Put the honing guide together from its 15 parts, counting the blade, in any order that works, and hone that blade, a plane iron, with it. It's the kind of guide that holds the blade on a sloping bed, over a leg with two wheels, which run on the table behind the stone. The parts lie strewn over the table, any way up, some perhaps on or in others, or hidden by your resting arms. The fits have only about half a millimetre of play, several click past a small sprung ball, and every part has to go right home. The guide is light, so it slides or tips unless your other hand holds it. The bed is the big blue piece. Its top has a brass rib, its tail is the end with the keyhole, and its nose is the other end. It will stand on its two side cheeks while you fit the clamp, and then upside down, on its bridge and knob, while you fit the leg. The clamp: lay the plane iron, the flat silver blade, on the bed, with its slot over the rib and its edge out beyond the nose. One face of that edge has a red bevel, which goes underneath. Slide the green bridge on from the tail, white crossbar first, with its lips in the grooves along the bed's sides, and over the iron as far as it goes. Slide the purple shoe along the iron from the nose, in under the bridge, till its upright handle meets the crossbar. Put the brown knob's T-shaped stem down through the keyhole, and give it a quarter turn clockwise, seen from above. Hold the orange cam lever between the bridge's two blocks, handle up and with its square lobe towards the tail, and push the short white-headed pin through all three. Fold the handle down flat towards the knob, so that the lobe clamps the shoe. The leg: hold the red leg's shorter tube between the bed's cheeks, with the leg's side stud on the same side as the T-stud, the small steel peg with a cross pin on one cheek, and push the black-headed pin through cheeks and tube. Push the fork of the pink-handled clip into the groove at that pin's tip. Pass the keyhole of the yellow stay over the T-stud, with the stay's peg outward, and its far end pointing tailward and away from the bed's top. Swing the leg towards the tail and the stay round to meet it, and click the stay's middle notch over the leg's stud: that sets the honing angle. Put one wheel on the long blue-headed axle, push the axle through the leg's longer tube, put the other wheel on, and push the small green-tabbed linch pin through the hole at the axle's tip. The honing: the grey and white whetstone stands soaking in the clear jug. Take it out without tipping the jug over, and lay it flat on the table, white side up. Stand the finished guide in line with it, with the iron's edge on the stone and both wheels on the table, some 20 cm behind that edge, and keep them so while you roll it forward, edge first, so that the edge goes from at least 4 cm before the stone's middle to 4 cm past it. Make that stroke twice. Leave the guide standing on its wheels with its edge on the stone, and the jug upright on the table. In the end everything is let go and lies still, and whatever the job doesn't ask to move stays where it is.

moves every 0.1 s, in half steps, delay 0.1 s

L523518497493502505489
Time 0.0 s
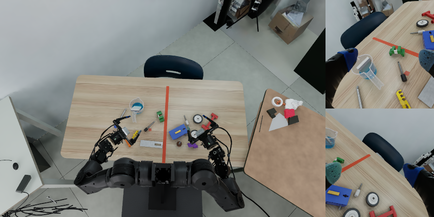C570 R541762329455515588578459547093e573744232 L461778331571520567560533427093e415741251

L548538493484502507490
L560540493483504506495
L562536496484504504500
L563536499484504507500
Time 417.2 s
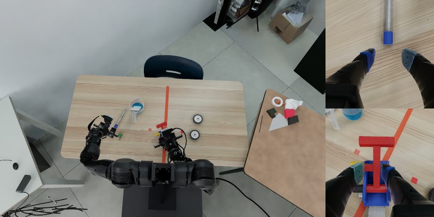C570 R500799323471561574592499538024e555764250 L418821336521588543590500456040e417743273

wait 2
L502504501
L504510505
L505514507
L508512509
L508512509
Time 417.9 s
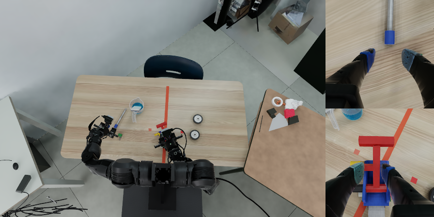C570 R500799323471561574593498538024e555764250 L418824336520588543590500457040e418744275

L508512509
L507512508
L509512508
L508512509
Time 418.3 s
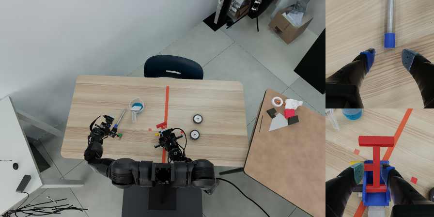C570 R500799323471561574593498538024e555764250 L418826337520588543590500457040e420746277

L508512509
L508512509
L508512509
L508512509
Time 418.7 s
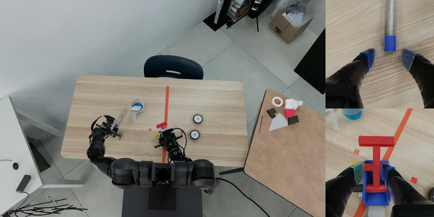C570 R500799323471561574593498538024e555764250 L419829338520588543590500457040e423748279

L508512509
L508512509
L508506507
L508500507
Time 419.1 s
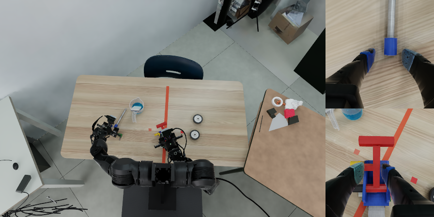C570 R500799323471561574593498538024e555764250 L420832339520588543590500457040e426750282

L504498505
L502498504
hold
hold
L502500501500500500460
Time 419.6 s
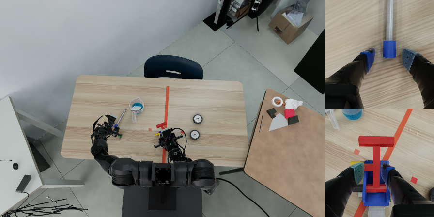C570 R500799323471561574593498538024e555764250 L420832340521588543590500456040e426750282

L500500500500500500460
L500500500500500500476
L500500500500500500484
L500500500500500500484
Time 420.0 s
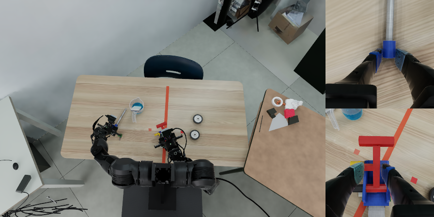C570 R500799323471561574593498538024e555764250 L420832340521588543590500456018e425749281

L500500500500500500484
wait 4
L502466480498496499490
L506432462498490499490
L504438433497486501490
L495466409493482505490
L506486405489484503490
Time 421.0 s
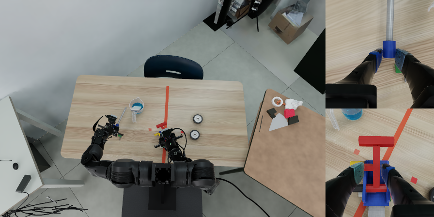C570 R500799323471561574593498538024e555764250 L424821335519587547593499464018e416743271

L522492413492486502490
L529494422494486503490
L534498425493486500490
L540500431493486500490
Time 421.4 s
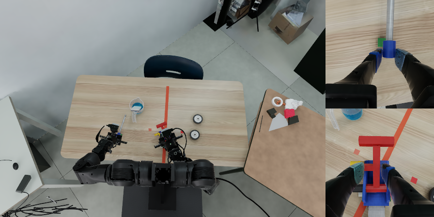C570 R500799323471561574593498538024e555764250 L430819321512588545597499476018e411736262

L544502435495488501490
L549504438496490500490
L553508440496488500490
L556512442495488497490
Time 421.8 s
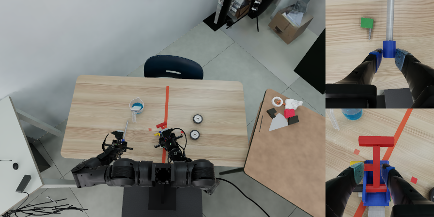C570 R500799323471561574593498538024e555764250 L437819310505589545599501486018e411735258

L558512451496492495490
L540510463498494496490
L531516474
L523522481500496500490
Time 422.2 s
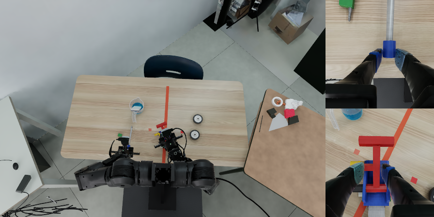C570 R500799323471561574593498538024e555764250 L446821303504590543600499492018e413739256

L521522484
L514518487
L510514490498498499490
L508514491
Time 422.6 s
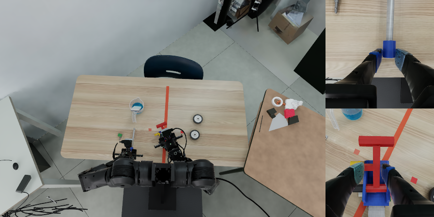C570 R500799323471561574593498538024e555764250 L450824300504590543600499493018e415743254

L507512492499498502490
L507512492e515516481
L508512493500498500490e516516479
L506510490
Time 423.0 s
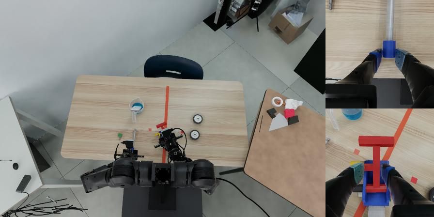C570 R500799323471561574593498538024e555764250 L451826300503590544600500494018e417745253

L504506489
hold
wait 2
L496504500
L496510500
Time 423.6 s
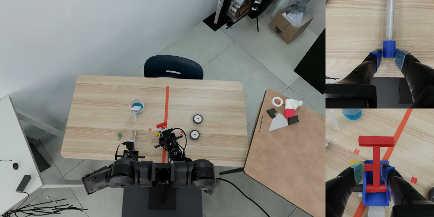C570 R500799323471561574593498538024e555764250 L452827298503590543600499495018e418746251

L496512500
L498512499
L499512502
L501512503
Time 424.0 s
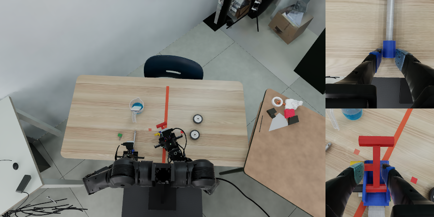C570 R500799323471561574593498538024e555764250 L451830298503591542600499495018e419747251

L501512503e514512487
L502512501e515512486
L501510494
L503506490
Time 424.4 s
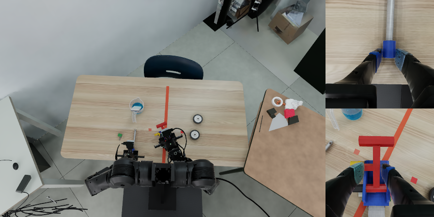C570 R500799323471561574593498538024e555764250 L451831300502590544600500495018e421749250

L501504494
L500504493
L500504493
L500504493
L500502493
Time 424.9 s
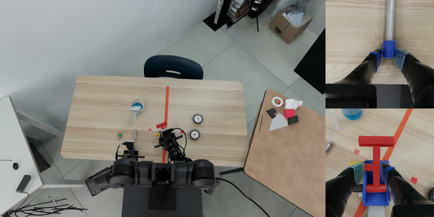C570 R500799323471561574593498538024e555764250 L451831299503590544600500495018e421749250

L500502496
hold
hold
L500500500500498500516
L498500499500498500516
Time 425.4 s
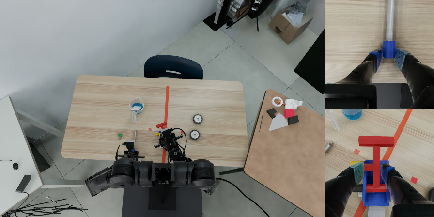C570 R500799323471561574593498538024e555764250 L452832299503590544600499495019e421749249

L500500500500500500512
L500498504
L499498506
L500498504
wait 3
L498478492
L494458483
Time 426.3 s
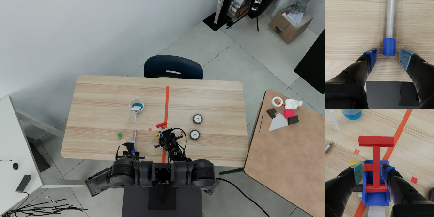C570 R500799323471561574593498538024e555764250 L452831298503590543600499495032e421748249

L492448474
L488450468
L492470477
L494490487e498490487
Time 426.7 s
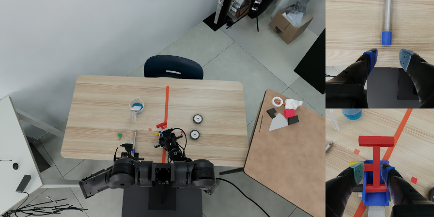C570 R500799323471561574593498538024e555764250 L452822294504590543600498495032e417742247

L494498494e504500489
L499500495
L505502491
L504500498
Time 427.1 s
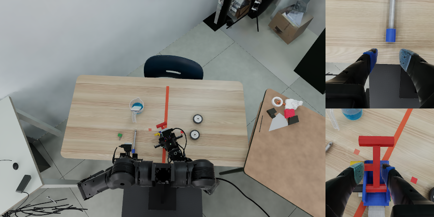C570 R500799323471561574593498538024e555764250 L450821294502590543600500496032e416741246

hold
hold
hold
hold
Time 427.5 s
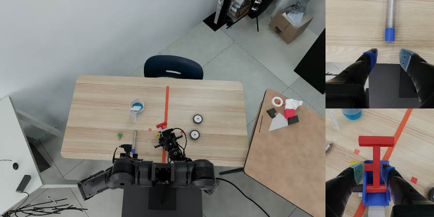C570 R500799323471561574593498538024e555764250 L450821293502590543600500496032e417741245

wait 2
L500504500518500501508
L503506499533500498508
L503514483533498498500
L500516479533498498500
L501516482533498498500
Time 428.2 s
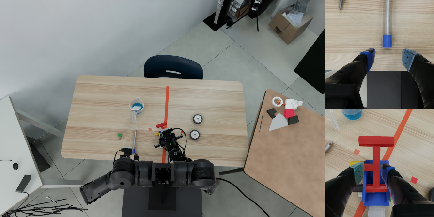C570 R500799323471561574593498538024e555764250 L451821295504578563600499494040e420743240

L500516484535498499500e544524460
L502514485535498499500e549528466
L502514485535496499500
L504514486536498498500
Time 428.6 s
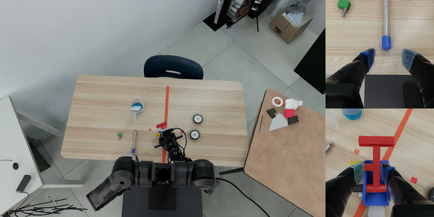C570 R500799323471561574593498538024e555764250 L452823293505558581600500494040e428748234

L502514492536498498500
L503512499538498499500
L506510501539498500500
L506508506523498500500
